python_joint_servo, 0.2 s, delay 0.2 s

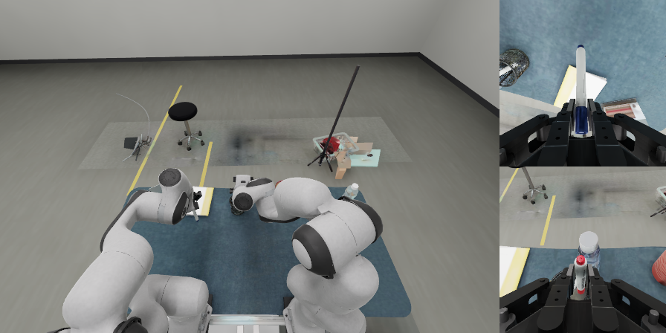R joints -41 2 70 -137 -89 164 65, 505 42 232, 68 8 -73, 4 -100 -7, 14. L joints -3 -43 5 -163 11 137 108, 378 273 304, 30 8 -95, -36 93 -3, 15. Camera -125 -25 1141, 65 3 -76, 3 -100 -1
right.servo_j([-0.721, 0.040, 1.215, -2.399, -1.557, 2.858, 1.128])
right.gripper.move(0.014)
left.servo_j([-0.047, -0.756, 0.079, -2.841, 0.190, 2.386, 1.883])
left.gripper.move(0.015)

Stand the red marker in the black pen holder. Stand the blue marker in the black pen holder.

right.servo_j([-0.557, 0.382, 1.119, -2.358, -1.871, 2.623, 1.325])
right.gripper.move(0.000)
left.servo_j([-0.049, -0.754, 0.083, -2.841, 0.190, 2.386, 1.883])
left.gripper.move(0.000)
